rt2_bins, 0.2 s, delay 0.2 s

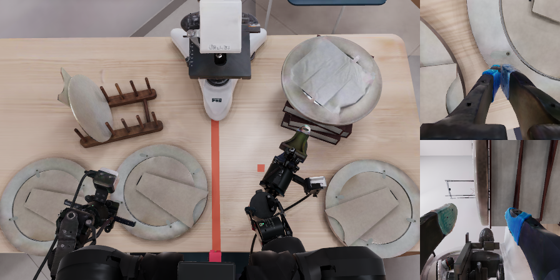R 335 -205 121, 86 -52 0, 0 0 -100, 51. L 190 241 40, 35 -12 -93, -31 -95 1, 0. Camera 7 3 998, 34 1 -94, -2 -100 -1

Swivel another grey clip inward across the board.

0 128 128 128 128 128 128 114 134 131 128 128 128 128 255
